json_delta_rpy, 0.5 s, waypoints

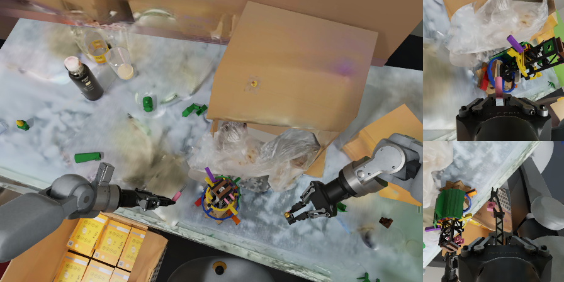R 251 -170 300, -29 60 -74, -94 -31 12, 14. L 329 150 153, 3 -77 -63, -48 -56 67, 14. Camera 151 36 1158, 34 -1 -94, -4 -100 0

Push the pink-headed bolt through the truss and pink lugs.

{"right": {"position": {"x": 28.5, "y": 85.2, "z": 51.2}, "rotation": {"roll": 15.4, "pitch": -6.7, "yaw": 12.5}, "grip": 0.00}, "left": {"position": {"x": -65.1, "y": -74.9, "z": 74.6}, "rotation": {"roll": -11.3, "pitch": 10.5, "yaw": -11.4}, "grip": 0.00}}
